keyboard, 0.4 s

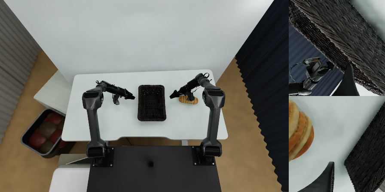R 212 1049 565, -68 72 -12, -58 -63 -52, 99. L -107 1038 557, 83 55 -10, -34 63 70, 60. Camera 1144, -1 88 47, 100 1 0

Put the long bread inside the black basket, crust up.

R> d32 f7 i3 q11 l11 L> a6 r5 s4 i12 e11 j3 x1
